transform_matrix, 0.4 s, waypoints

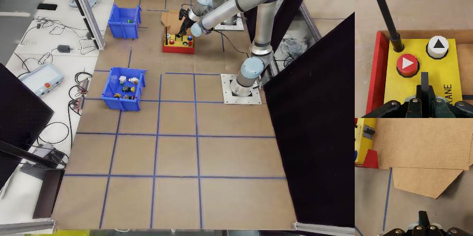R 222 -427 62, 19 72 -67, 12 -70 -71, 0. L 429 -51 93, 50 -2 -87, -4 -100 -1, 10. Camera 465 1133 1020, -3 -46 -89, -100 -1 3
right matrix: 0.975 0.121 0.187 0.222 -0.050 -0.697 0.715 -0.427 0.217 -0.707 -0.674 0.062; gripper: 0.000
left matrix: 0.865 -0.042 0.501 0.429 -0.040 -0.999 -0.016 -0.051 0.501 -0.006 -0.865 0.093; gripper: 0.010

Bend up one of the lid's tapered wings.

right matrix: 0.975 0.122 0.187 0.224 -0.050 -0.698 0.715 -0.405 0.218 -0.706 -0.674 0.043
left matrix: 0.865 -0.043 0.500 0.429 -0.040 -0.999 -0.016 -0.051 0.501 -0.006 -0.866 0.093; gripper: 0.000
